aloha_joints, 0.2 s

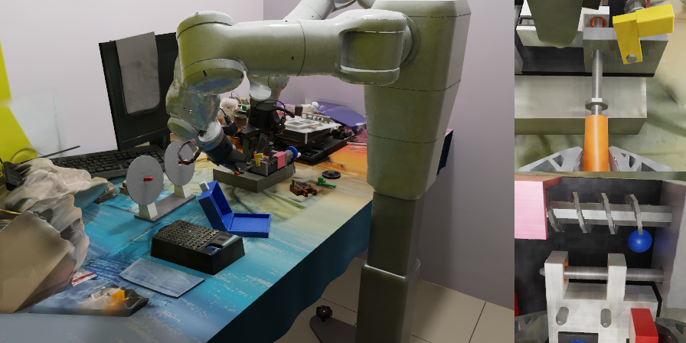R joints -153 86 127 -97 9 -9 37, 421 -12 78, 18 0 -98, 2 100 1, 52. L joints -4 -37 35 -95 -53 3 -40, 392 95 68, -1 -66 -75, -100 2 0, 12. Camera -335 999 522, 55 -75 -36, -81 -59 -1
[-0.077, -0.646, 0.615, -1.652, -0.931, 0.056, -0.700, 0.15, -2.665, 1.509, 2.216, -1.696, 0.164, -0.150, 0.638, 0.66]

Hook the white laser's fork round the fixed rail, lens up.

[-0.074, -0.660, 0.611, -1.657, -0.938, 0.065, -0.689, 0.00, -2.665, 1.509, 2.216, -1.696, 0.164, -0.150, 0.638, 0.14]
